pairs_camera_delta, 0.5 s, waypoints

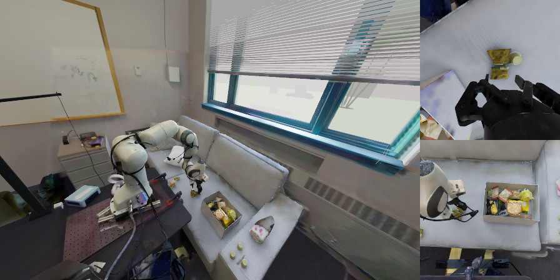R -120 509 1246, -12 91 40, -24 -42 88, 72. Camera 1075, 6 -89 -45

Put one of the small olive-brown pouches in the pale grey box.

position x=-9 y=+40 z=+20 rotation rx=-0.4 ry=-0.7 rz=-0.9 grip=+1
